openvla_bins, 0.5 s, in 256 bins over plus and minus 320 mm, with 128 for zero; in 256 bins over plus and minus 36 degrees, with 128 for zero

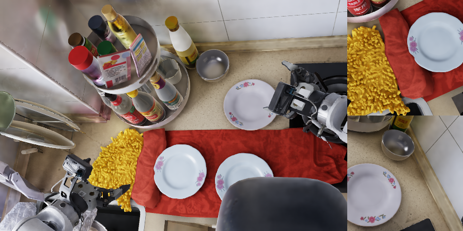R 253 -80 927, -65 -41 64, 34 -91 -23, 121. L -169 154 971, 55 -52 65, 83 39 -39, 121. Camera 1131, -28 -33 -90

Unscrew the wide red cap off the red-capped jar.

123 174 136 76 83 67 255 128 128 128 128 128 128 255
